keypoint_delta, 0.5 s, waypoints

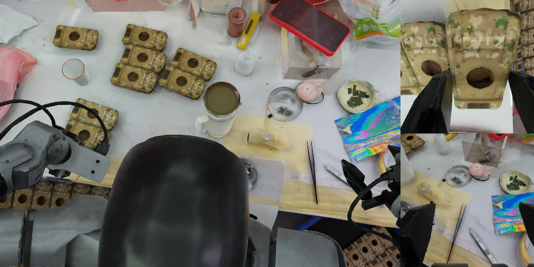R 283 569 106, -26 56 78, 95 3 30, 80. L -256 686 126, -7 100 5, -37 2 -93, 50. Camera 743, 0 97 25, 100 0 0

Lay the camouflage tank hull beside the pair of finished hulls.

L490537497506499503490502484
